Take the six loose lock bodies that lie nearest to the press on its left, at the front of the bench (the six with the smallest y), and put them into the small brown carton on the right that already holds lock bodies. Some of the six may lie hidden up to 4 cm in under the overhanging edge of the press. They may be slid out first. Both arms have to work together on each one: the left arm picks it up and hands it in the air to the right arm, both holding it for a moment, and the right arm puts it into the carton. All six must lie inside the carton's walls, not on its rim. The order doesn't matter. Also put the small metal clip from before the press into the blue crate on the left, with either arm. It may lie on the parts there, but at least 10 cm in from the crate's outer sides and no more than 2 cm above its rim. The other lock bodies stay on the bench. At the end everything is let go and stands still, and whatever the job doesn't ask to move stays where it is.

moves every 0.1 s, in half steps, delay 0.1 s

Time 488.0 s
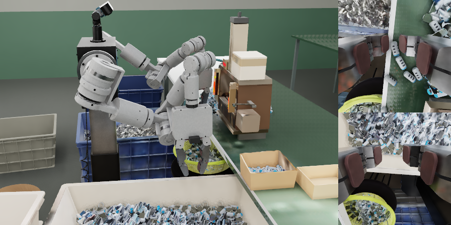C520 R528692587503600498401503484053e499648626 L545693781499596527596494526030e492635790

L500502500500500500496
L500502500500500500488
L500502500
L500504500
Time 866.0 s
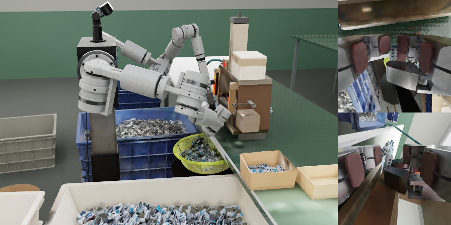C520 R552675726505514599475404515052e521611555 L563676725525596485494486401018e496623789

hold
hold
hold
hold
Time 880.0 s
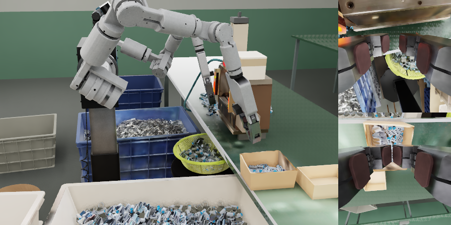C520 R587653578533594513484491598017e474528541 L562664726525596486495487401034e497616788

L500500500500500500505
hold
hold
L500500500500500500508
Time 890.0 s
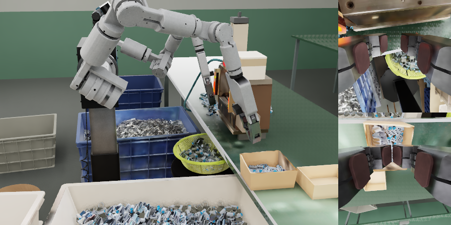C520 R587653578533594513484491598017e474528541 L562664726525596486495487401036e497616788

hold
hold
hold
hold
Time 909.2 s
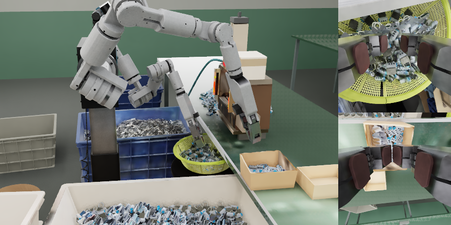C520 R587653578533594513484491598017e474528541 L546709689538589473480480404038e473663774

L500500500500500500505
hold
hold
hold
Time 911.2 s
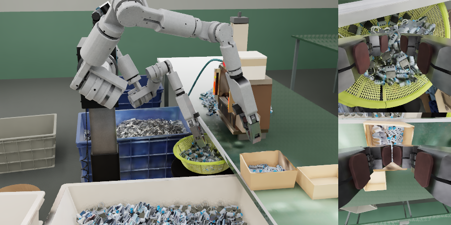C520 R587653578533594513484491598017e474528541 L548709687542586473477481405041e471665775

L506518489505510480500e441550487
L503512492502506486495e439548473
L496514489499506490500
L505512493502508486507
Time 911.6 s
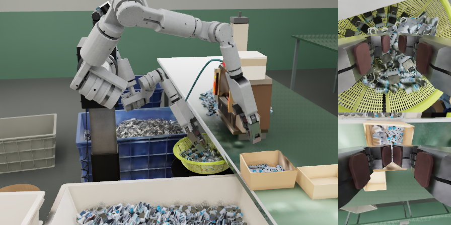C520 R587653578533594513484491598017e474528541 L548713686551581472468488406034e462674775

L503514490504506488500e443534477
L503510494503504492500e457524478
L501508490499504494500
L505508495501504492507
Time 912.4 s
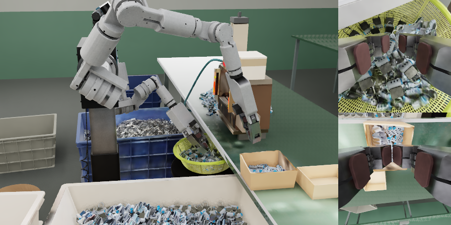C520 R587653578533594513484491598017e474528541 L552715683561573470460496409035e447682772

L502504498
L500506500500502498500e468510481
L504504499501502496500e463512476
L503504496500500498508
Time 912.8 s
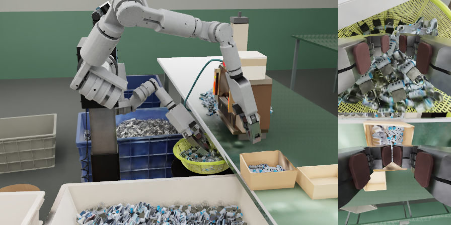C520 R587653578533594513484491598017e474528541 L553716683563571469458498409036e443684771

L503504496501502496500
L503502496
L502504498500502498500e476508486
L502502498501502496509e470508484
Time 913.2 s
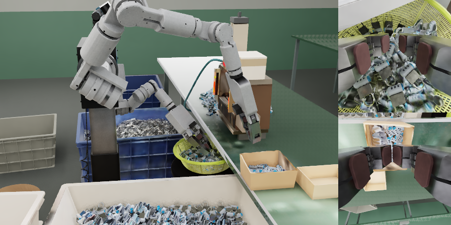C520 R587653578533594513484491598017e474528541 L554716682564570468457499410036e441685771

L500504498
L502504498501502496500
L504502499
L502504498501502496505e481504491
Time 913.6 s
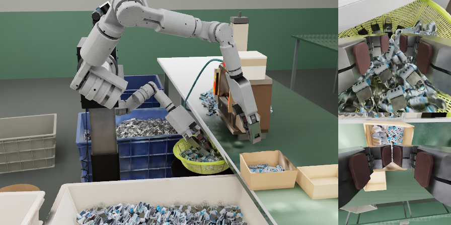C520 R587653578533594513484491598017e474528541 L555716681566568468456500410038e437686769

L504504499e476506486
L500506498500500498500
hold
L500500500500500500506
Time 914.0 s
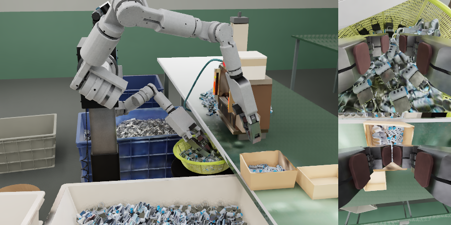C520 R587653578533594513484491598017e474528541 L555717682567567468455502411036e434687769

hold
hold
hold
L500500500500500500509
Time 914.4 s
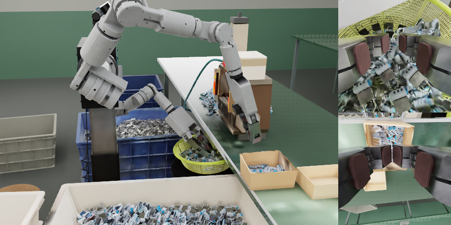C520 R587653578533594513484491598017e474528541 L555717682567567468455502411035e433687769

hold
hold
L500500500500500500505
L500500500500500500505
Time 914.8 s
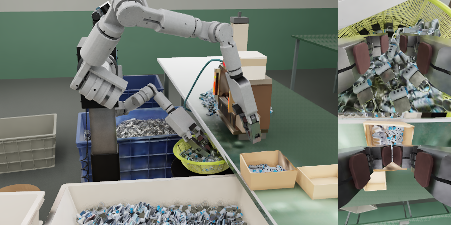C520 R587653578533594513484491598017e474528541 L555717682567567468455502411038e433687769

hold
hold
L500500500500500500508
hold
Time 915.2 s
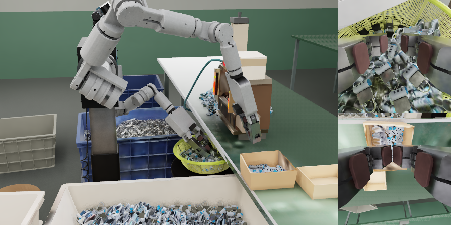C520 R587653578533594513484491598017e474528541 L555717682567567468455502411040e433687769

hold
hold
L500500500500500500507
hold
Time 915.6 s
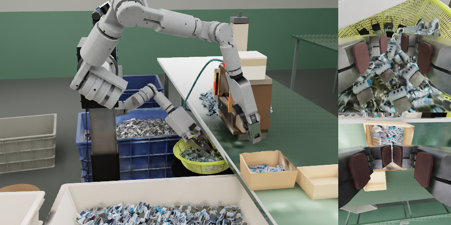C520 R587653578533594513484491598017e474528541 L555717682567567468455502411040e433687769

hold
L500500500500500500506
hold
hold
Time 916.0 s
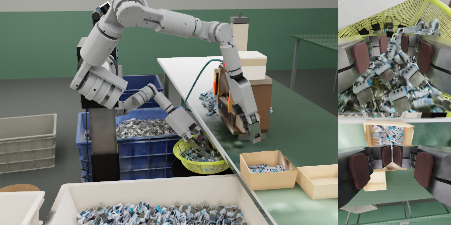C520 R587653578533594513484491598017e474528541 L555717682567567468455502411039e433687769

hold
L500500500500500500507
hold
hold
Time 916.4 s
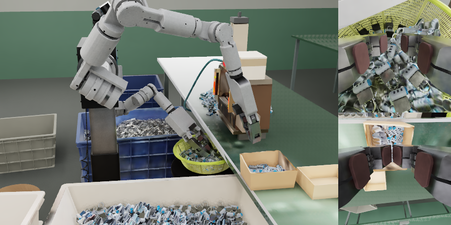C520 R587653578533594513484491598017e474528541 L555717682567567468455502411037e433687769

hold
L500500500500500500508
hold
hold
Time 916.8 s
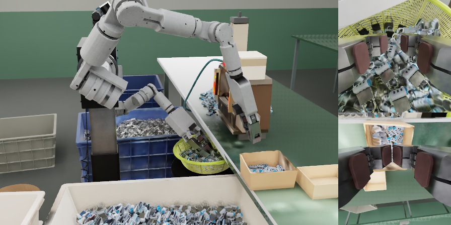C520 R587653578533594513484491598017e474528541 L555717682567567468455502411036e433687769

hold
L500500500500500500508
hold
hold
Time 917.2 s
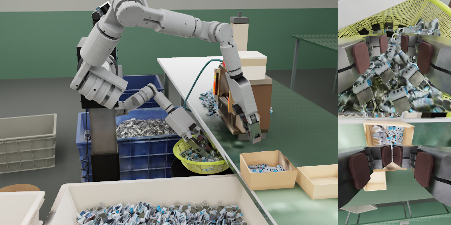C520 R587653578533594513484491598017e474528541 L555717682567567468455502411035e433687769

L500500500500500500505
hold
hold
hold
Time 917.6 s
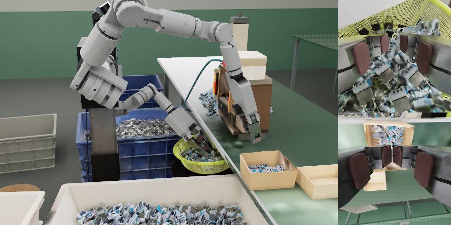C520 R587653578533594513484491598017e474528541 L555717682567567468455502411033e433687769

L500500500500500500509
hold
hold
hold
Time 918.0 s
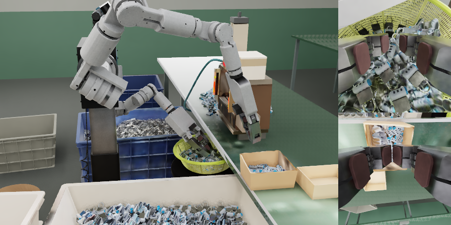C520 R587653578533594513484491598017e474528541 L555717682567567468455502411033e433687769

L500500500500500500506
hold
hold
L500500500500500500505
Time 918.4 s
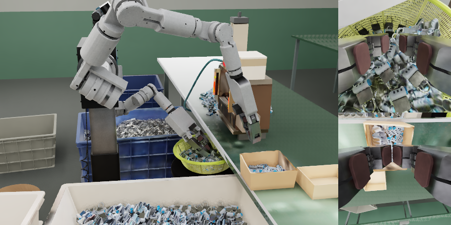C520 R587653578533594513484491598017e474528541 L555717682567567468455502411034e433687769

L500500500500500500505
hold
hold
L500500500500500500507
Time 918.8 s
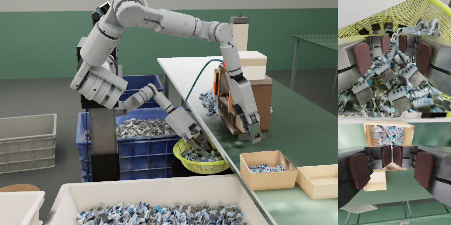C520 R587653578533594513484491598017e474528541 L555717682567567468455502411035e433687769

hold
hold
hold
L500500500500500500506
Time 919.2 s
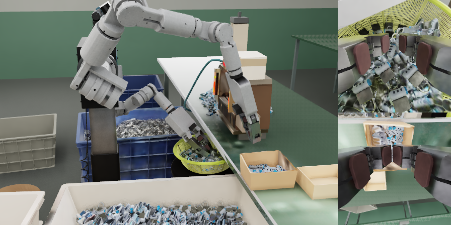C520 R587653578533594513484491598017e474528541 L555717682567567468455502411034e433687769

L500500498500500500505
hold
hold
L500500500500500500507
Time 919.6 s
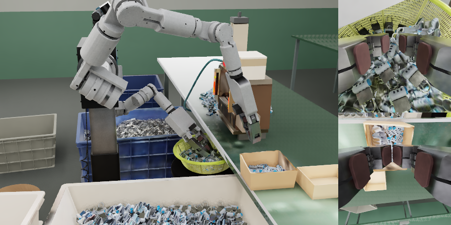C520 R587653578533594513484491598017e474528541 L555717682567567468455502411035e433687769

hold
hold
hold
L500500500500500500508
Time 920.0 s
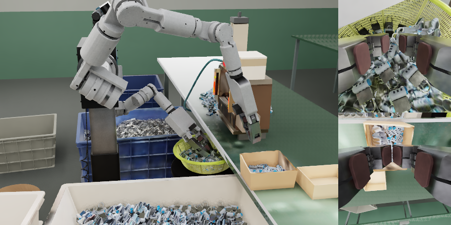C520 R587653578533594513484491598017e474528541 L555717682567567468455502411035e433687769

hold
hold
hold
L500500500500500500506
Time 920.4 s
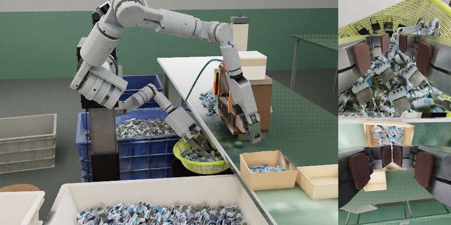C520 R587653578533594513484491598017e474528541 L555717682567567468455502411036e433687769

hold
hold
hold
L500500500500500500508
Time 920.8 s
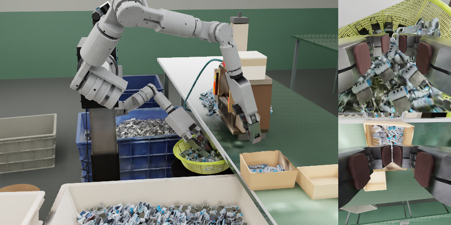C520 R587653578533594513484491598017e474528541 L555717682567567468455502411035e433687769

hold
hold
hold
L500500500500500500506
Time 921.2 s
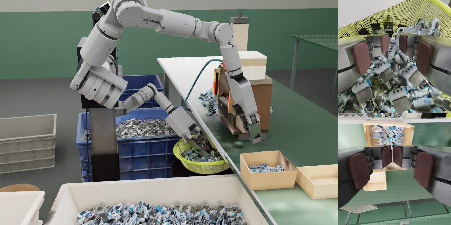C520 R587653578533594513484491598017e474528541 L555717682567567468455502411037e433687769

L500500500
hold
hold
L500500502500500500506
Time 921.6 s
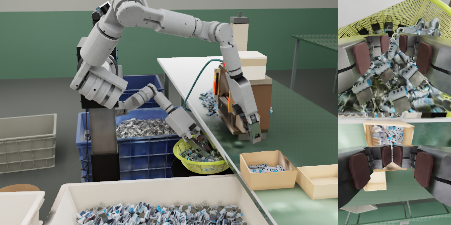C520 R587653578533594513484491598017e474528541 L555717682567567468455502411037e433687769

hold
hold
hold
L500500500500500500505
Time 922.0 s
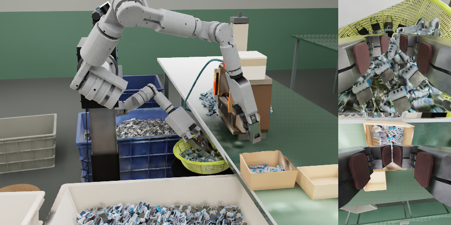C520 R587653578533594513484491598017e474528541 L555717682567567468455502411038e433687769

hold
hold
L500500500500500500506
hold
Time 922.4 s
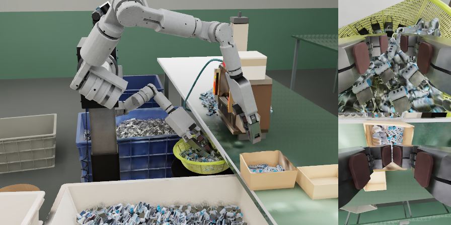C520 R587653578533594513484491598017e474528541 L555717682567567468455502411039e433687769

hold
hold
L500500500500500500507
hold
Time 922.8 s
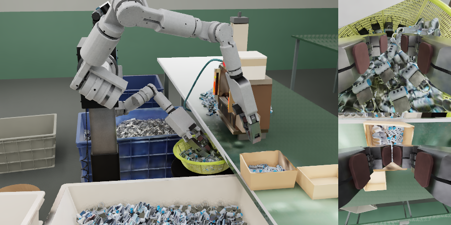C520 R587653578533594513484491598017e474528541 L555717682567567468455502411040e433687769

hold
hold
L500500500500500500506
hold
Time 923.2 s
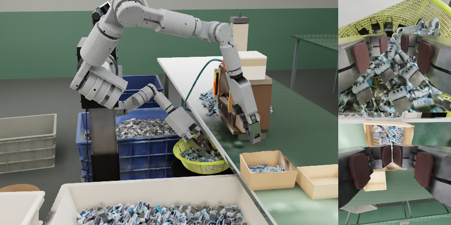C520 R587653578533594513484491598017e474528541 L555717682567567468455502411040e433687769

hold
hold
L500502500500500500508
hold
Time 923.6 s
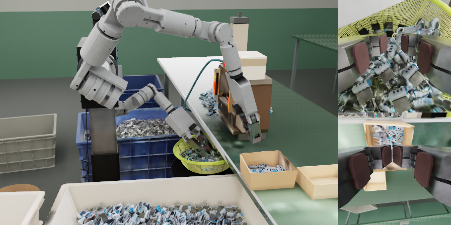C520 R587653578533594513484491598017e474528541 L555717682567567468455502411040e433687769

hold
hold
L500500500500500500506
hold
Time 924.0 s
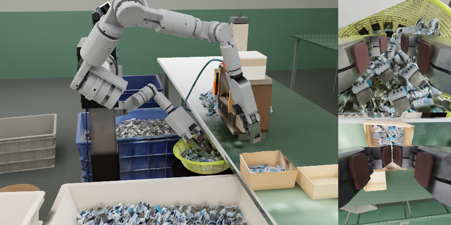C520 R587653578533594513484491598017e474528541 L555717682567567468455502411040e433687769

hold
L500500500500500500507
hold
hold
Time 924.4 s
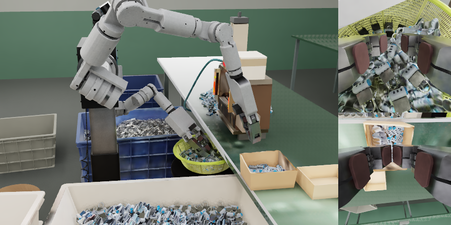C520 R587653578533594513484491598017e474528541 L555717682567567468455502411039e433687769

hold
L500500500500500500507
hold
hold
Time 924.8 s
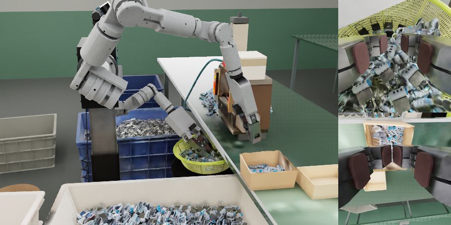C520 R587653578533594513484491598017e474528541 L555717682567567468455502411037e433687769

hold
L500500500500500500508
hold
hold
